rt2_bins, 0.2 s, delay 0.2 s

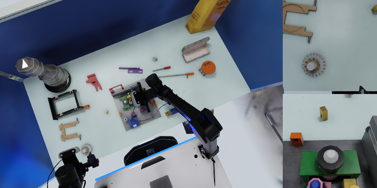R 392 -24 47, 3 86 -50, 100 -4 -2, 13. L 230 272 194, 47 -1 -88, -2 -100 0, 79. Camera 284 -35 968, 14 -6 -99, -37 -93 0

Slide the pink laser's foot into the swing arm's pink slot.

0 129 127 128 128 127 128 255 128 128 128 128 128 128 26
